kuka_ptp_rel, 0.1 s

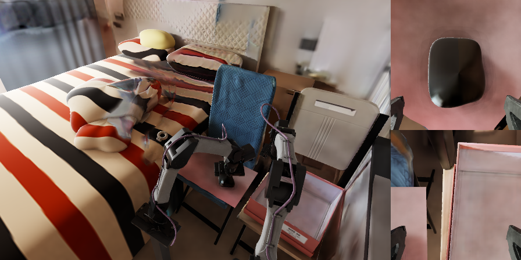R joints 13 118 112 -62 7 17, 472 -140 191, 38 -3 -92, -9 -100 0, 89. L joints -36 110 82 -54 -20 -66, 349 50 105, 31 19 -93, 53 -85 0, 90. Camera -329 -175 911, 68 42 -60, 52 -85 0

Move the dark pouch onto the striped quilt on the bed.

R: GRIP(89.6)
L: PTP_REL {A1 0.60, A2 1.50, A3 -0.79, A4 2.66, A5 -0.12, A6 0.56}
